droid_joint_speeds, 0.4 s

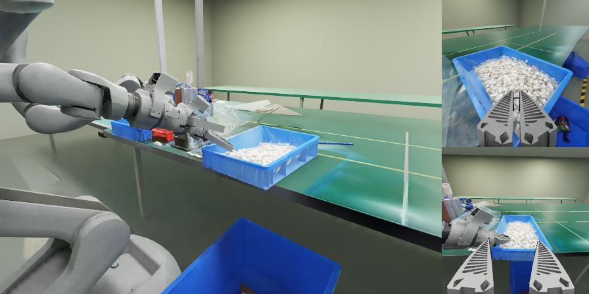R joints -128 4 9 -164 6 -16 6, 343 -263 187, 94 -1 -34, -1 -100 0, 119. L joints 50 -10 39 -113 21 62 -19, 500 -231 74, 58 -59 -56, -72 -70 -1, 15. Camera -143 -750 342, 72 63 -31, 66 -75 0

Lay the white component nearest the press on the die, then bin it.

[0.00, 0.00, 0.00, 0.00, 0.00, 0.00, 0.00, 0.01, -0.03, 0.03, 0.01, 0.02, -0.10, -0.01, 0.08, 0.91]
